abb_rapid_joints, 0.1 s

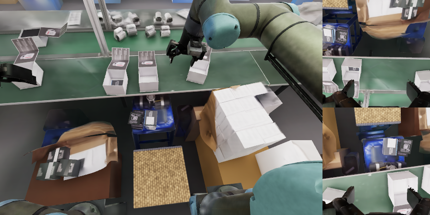R joints 90 -86 92 -105 -84 7, 555 -143 299, 15 11 -98, 9 99 13, 88. L joints 73 -125 112 -105 -82 -16, 381 369 415, 48 1 -88, -3 100 -1, 87. Camera 74 9 737, 51 -8 -86, -10 -99 4
T_ROB_R: MoveAbsJ [89.9,-86.2,92.3,-104.9,-83.9,6.9], vmax, fine, tool0;
T_ROB_R: g_MoveTo 87.6;
T_ROB_L: MoveAbsJ [73.0,-125.5,111.9,-104.6,-82.0,-15.7], vmax, fine, tool0;
T_ROB_L: g_MoveTo 87.5;

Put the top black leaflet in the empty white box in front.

T_ROB_R: MoveAbsJ [103.6,-73.6,86.7,-107.3,-87.2,20.8], vmax, fine, tool0;
